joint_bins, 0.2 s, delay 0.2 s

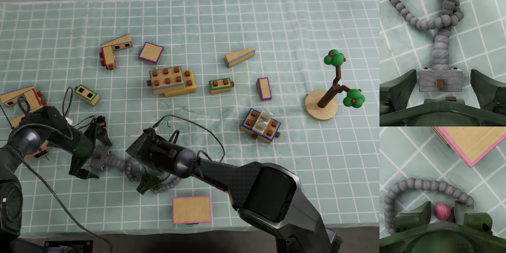R joints 61 120 -86 0 60 11, 205 59 14, 0 0 -100, -75 66 0, 35. L joints -1 99 -50 -25 56 -56, 256 224 21, -11 -33 -94, -95 31 0, 89. Camera 3 -12 856, 38 -1 -93, -3 -100 0

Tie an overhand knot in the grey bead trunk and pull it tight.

128 128 128 129 130 126 0 128 128 128 128 128 128 228
